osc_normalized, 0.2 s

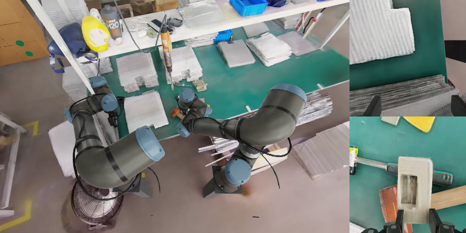R 441 -34 105, 31 3 -95, -82 -50 -28, 34. L 309 389 175, -18 -3 -98, -96 -20 18, 87. Camera -192 -1 1055, 52 2 -85, 1 -100 -1

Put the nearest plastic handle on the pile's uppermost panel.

[-0.272, 0.036, -0.009, 0.103, -0.092, -0.006, 1.00, 0.000, 0.000, 0.000, 0.000, 0.000, 0.000, -1.00]
